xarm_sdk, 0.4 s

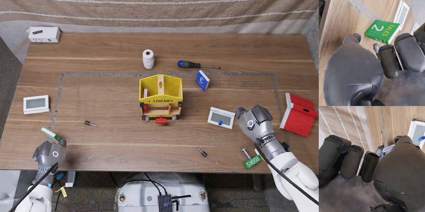R 440 -294 228, 54 -33 -77, -83 -38 -41, 31, tips -36 -145 233, -32 -181 233, -14 -149 134, 6 -152 126, 27 -156 120. L 365 427 77, 33 48 -82, 94 -10 32, 35, tips -43 144 233, -44 188 233, -9 137 133, 10 139 129, 36 142 125. Camera 108 25 1037, 43 -1 -90, -1 -100 0
right.set_servo_cartesian([440.1, -294.2, 228.3, -151.8, -28.7, -80.0])
right.set_gripper_position(280)
right.move_thumb(-36.0, -144.7, 233.2)
right.move_index(-32.3, -181.0, 233.0)
right.move_middle(-14.3, -149.0, 134.5)
right.move_ring(6.0, -151.6, 125.5)
right.move_little(26.7, -155.6, 120.2)
left.set_servo_cartesian([364.8, 427.2, 76.6, 158.4, -28.8, 94.6])
left.set_gripper_position(318)
left.move_thumb(-42.9, 144.4, 232.9)
left.move_index(-43.5, 188.3, 232.9)
left.move_middle(-9.1, 137.4, 132.6)
left.move_ring(10.2, 139.4, 129.0)
left.move_little(36.1, 142.0, 125.5)

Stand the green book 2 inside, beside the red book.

right.set_servo_cartesian([436.2, -339.5, 216.8, -153.5, -24.3, -84.4])
right.set_gripper_position(310)
right.move_index(-32.2, -180.9, 233.0)
left.set_servo_cartesian([375.1, 417.5, 77.2, 161.1, -37.3, 88.2])
left.set_gripper_position(310)
left.move_middle(-9.1, 137.5, 132.5)
left.move_little(36.1, 142.1, 125.4)
